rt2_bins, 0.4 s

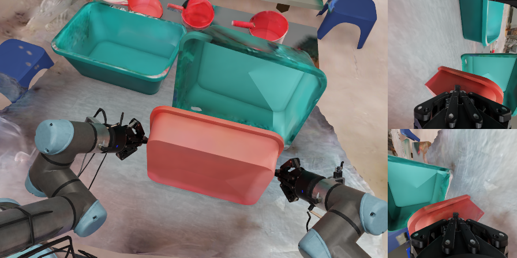R 418 -221 187, 52 47 -72, -69 -26 -67, 0. L 412 185 190, 54 -47 -70, 68 -24 69, 0. Camera -6 1 956, 55 6 -84, 24 -97 9

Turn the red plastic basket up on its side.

0 119 128 128 128 136 128 255 119 128 127 128 137 128 255
